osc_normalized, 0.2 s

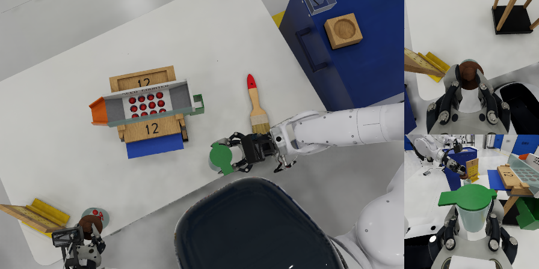R 310 -91 225, 27 96 -11, 96 -28 0, 63. L 342 295 138, 76 -31 -57, -38 -93 0, 28. Camera 195 26 1299, 17 -11 -98, -52 -85 0

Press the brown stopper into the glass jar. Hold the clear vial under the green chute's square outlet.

[-0.013, 0.032, -0.007, 0.007, 0.004, 0.046, 0.62, 0.000, 0.000, 0.000, 0.000, 0.000, 0.000, 1.00]
